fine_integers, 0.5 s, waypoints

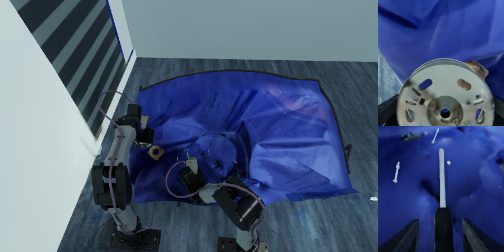R 325 26 25, 74 17 -65, 23 -97 1, 39. L 410 266 163, 35 0 -94, -1 -100 0, 77. Camera -80 13 1011, 57 4 -82, 10 -100 2
32524,2584,2464,-27511,-3292,-12711,3858,40965,26575,16266,-30894,140,-5597,7686

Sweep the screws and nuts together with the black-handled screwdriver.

32553,2530,2281,-27449,-3502,-12639,3904,40965,26575,16266,-30894,140,-5597,3636
